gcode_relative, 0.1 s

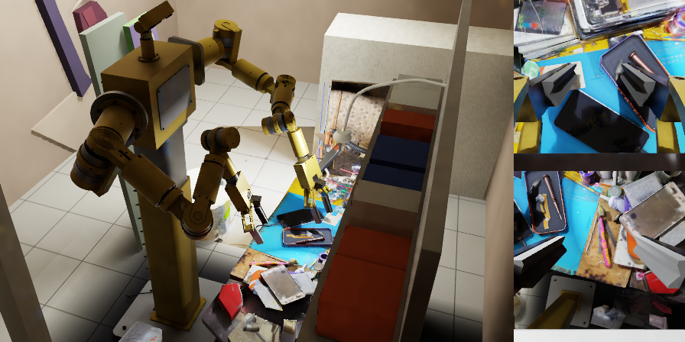R 425 -206 128, 43 7 -90, 17 -99 0, 87. L 570 33 58, 41 -13 -90, -30 -95 0, 60. Camera 860 -1475 1290, -28 78 -56, 94 34 0

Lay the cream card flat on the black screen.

T1 G91 G1 X0.0 Y0.0 Z0.0 A0.0 B0.0 C0.0 S88.0
T2 G91 G1 X5.7 Y12.6 Z-9.8 A-0.1 B-0.2 C2.8 S61.1
